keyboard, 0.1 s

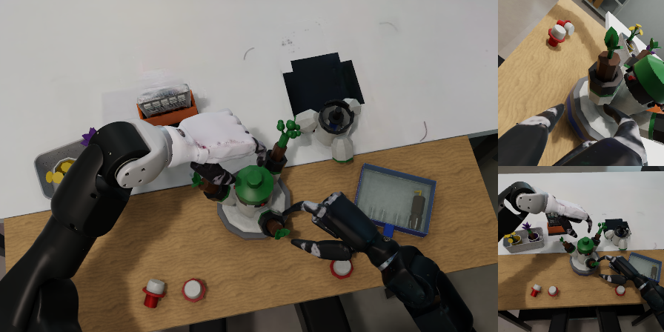R 73 928 228, -89 45 1, -28 -57 77, 46, tips 1 88 169, 0 151 180, -12 94 122, -29 102 125, -46 105 121. L -7 801 287, 22 96 -19, 86 -10 50, 39, tips -3 102 158, -3 164 162, 11 110 106, 31 106 108, 49 108 108. Camera 1005, 0 94 35, 100 0 0

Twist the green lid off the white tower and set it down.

R> f1 s1 z4 L> d2 f1 w1 z5
